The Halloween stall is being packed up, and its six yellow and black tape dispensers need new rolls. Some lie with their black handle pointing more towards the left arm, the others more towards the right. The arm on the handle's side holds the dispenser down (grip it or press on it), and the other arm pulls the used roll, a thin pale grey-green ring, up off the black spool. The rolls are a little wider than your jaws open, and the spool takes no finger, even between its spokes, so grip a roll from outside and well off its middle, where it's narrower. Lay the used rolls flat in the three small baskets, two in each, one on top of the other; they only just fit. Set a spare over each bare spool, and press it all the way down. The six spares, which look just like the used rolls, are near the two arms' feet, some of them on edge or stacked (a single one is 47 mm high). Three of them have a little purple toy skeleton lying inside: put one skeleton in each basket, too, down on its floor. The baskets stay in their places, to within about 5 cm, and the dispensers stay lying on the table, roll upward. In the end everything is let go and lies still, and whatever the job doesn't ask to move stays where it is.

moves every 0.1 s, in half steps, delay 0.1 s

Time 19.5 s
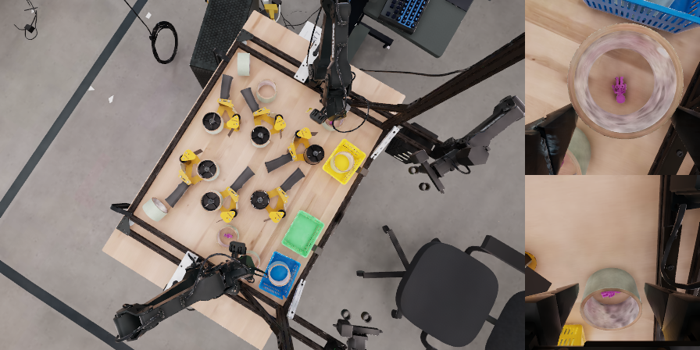C586 R566762333514598489562501579079 L479757186530595496485501401079

R520514483 L509464567502492492490
R513504490 L515486603502490487490
R508500493 L517494623501488486490
R504500495500500500460 L517498634502486485490
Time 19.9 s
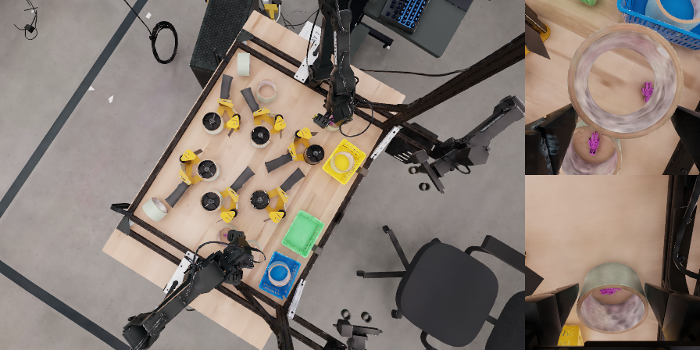C586 R570765330513598489562501579080 L481750200536593499492502400079

R504500495500500500460 L517498634504486486490
R502500499500500500460 L518498633504486486490
R502500499500500500460 L517496631504486486490
R500500500498500501460 L514498610502488487490
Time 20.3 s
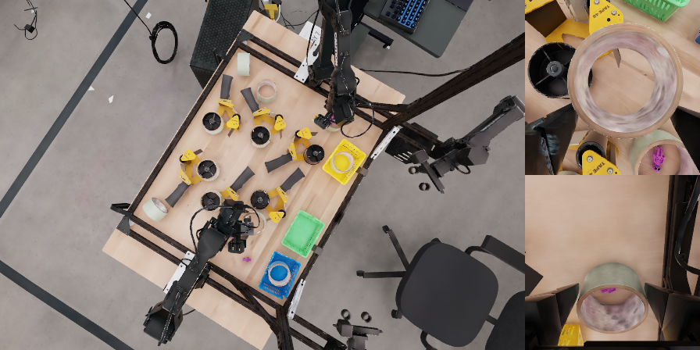C586 R570765330513598489562501579079 L485750227545589504502504400079

L512498591501492490490
L510500559501494495490
L506498538
L502500515
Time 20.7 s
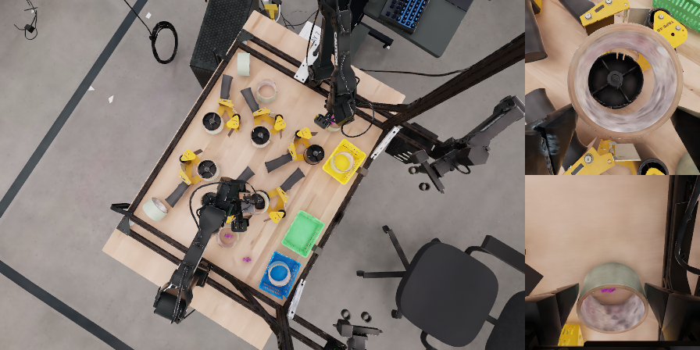C586 R570765330513598488562501579079 L487750243550586508508504400079

L501498506
hold
hold
R500480500
R498460501
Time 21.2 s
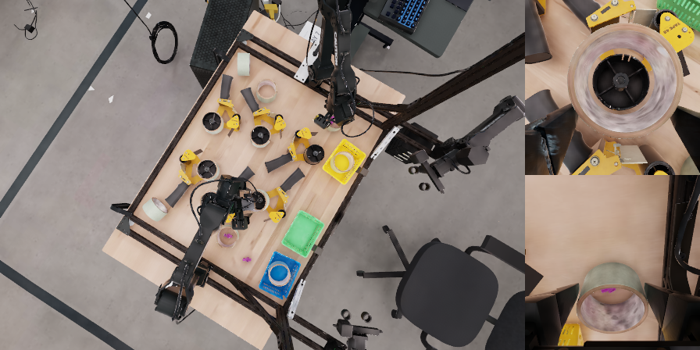C586 R570765330513598488562502579079 L487750244550586508508504400079

R485432479496508498490
R471414459492516495490
R451416429486524492490
R438426411483532491490
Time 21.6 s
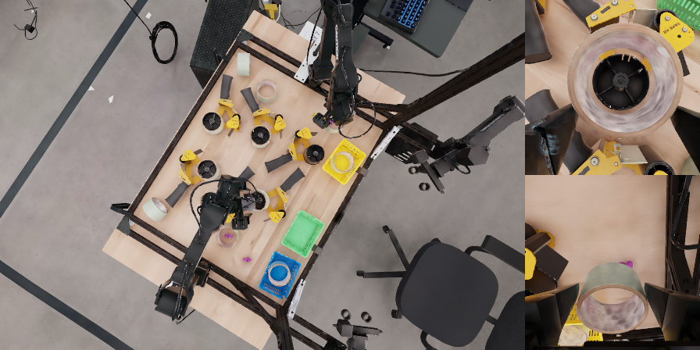C586 R566751324514598484568502573079 L487750244550586508508504400079

R430454397482536490490
R428480394482536490490
R439502413484530493490
R452508431487524494490
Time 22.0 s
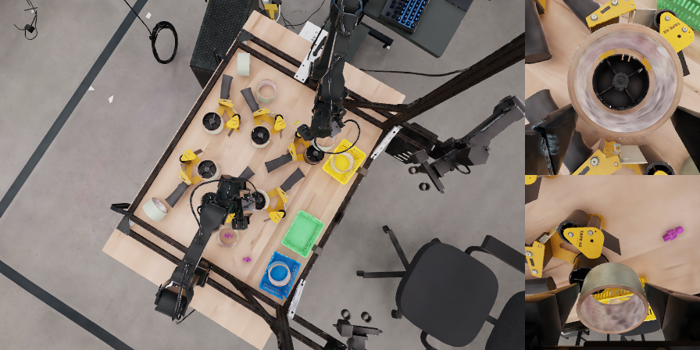C586 R553744305515594469583505555079 L487750244550586508508504400079

R477518460492514495490
R491524485496506498490
R498518497
R499506498
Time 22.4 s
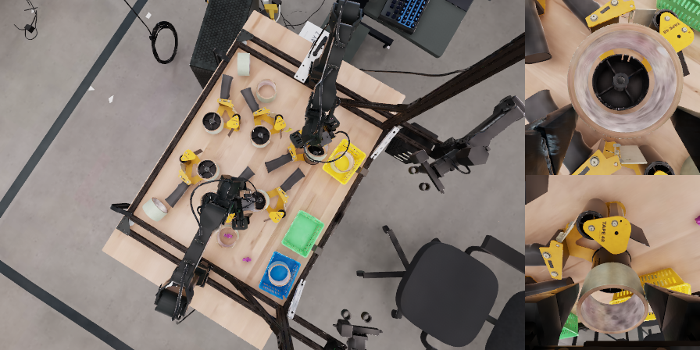C586 R548748298514592464588505547079 L487750244550586508508504400079

hold
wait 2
R501504497 L498508501499500498490
R502510496 L499516498
R501514495 L500516500
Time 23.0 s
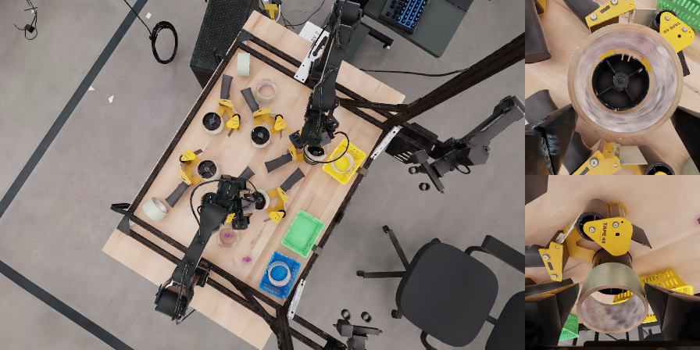C586 R548749298514592464588505547079 L487751244550586507508504400079

R500516493497502499490 L498516501
R502512492 L504514502
R505508488 L510510501
R504510491503500501490 L510510501
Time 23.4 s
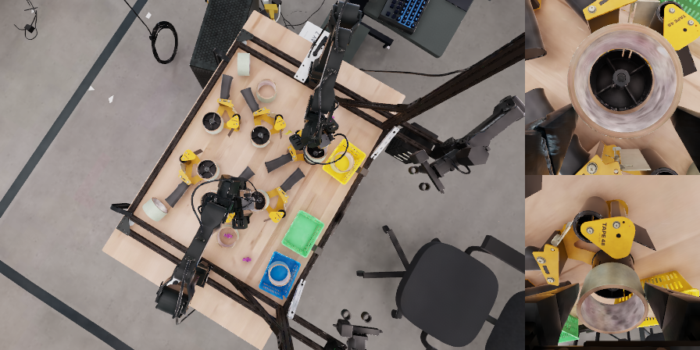C586 R549752297514592463589505546079 L488754244551586507508504400079

R500510496 L504512500499498503490
R499512498504500502490 L500514500499498505490
R499514498505500501490 L501514502
R500514496509500504490 L501514502499500510490
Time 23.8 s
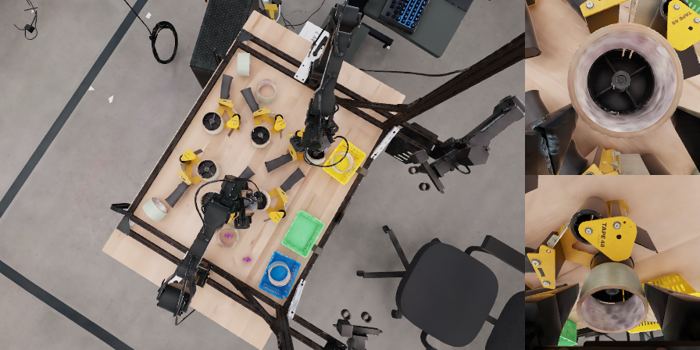C586 R549754296513593465588505546079 L488756244549587507509503400079

R500512496511500507490 L503514501499500514490
R502514496514500508490 L503514501499500517490
R501512495514502508490 L501516502499498517490
R500512496514502508490 L503514501499498517490
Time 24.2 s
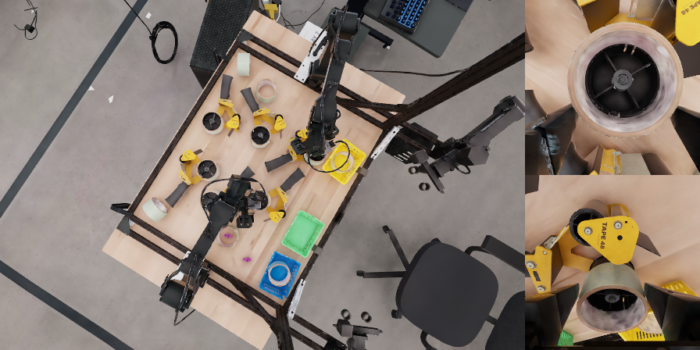C586 R550757295509596473588505547079 L489759245541591507508504400078

R501514497516502507490 L503516501499498517490
R501516497509500504490 L501518502499500510490
R499518498 L499518503
R499520498 L499518503
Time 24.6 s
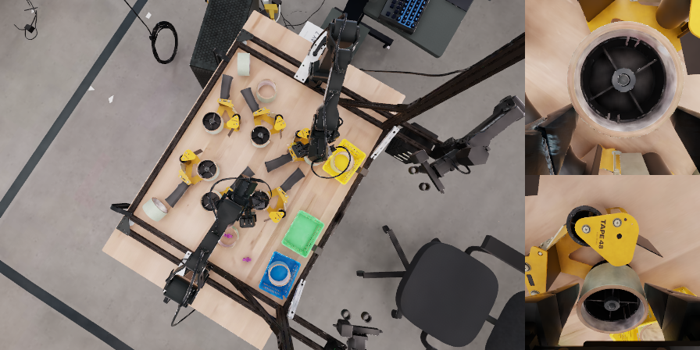C586 R550760295505598481588505547079 L489762245532595506508503400078

R497518499 L500518500
R500518500 L500520500
R499518498 L500520500
R500512500 L498512501
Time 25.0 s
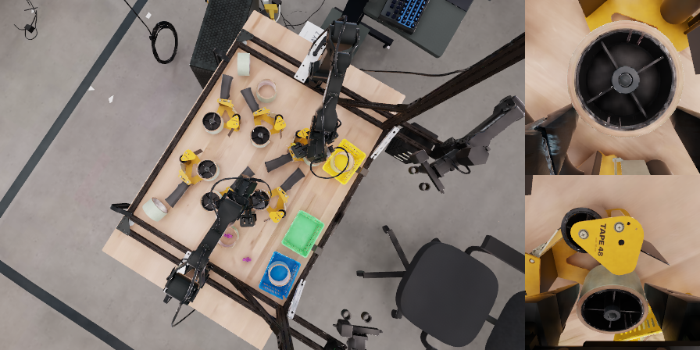C586 R550763295505598480588505547078 L489765245533594506508504400078

R500500500 L500500500
R500500500 L500500500500500500490
hold
L498504501
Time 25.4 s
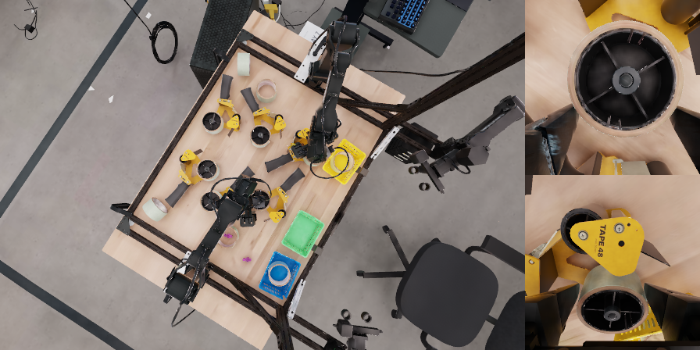C586 R550763294505598480588505547078 L490765245533594506508504400077

hold
hold
R500504500500500500514 L500502500500500500514
R498504501 L498502501
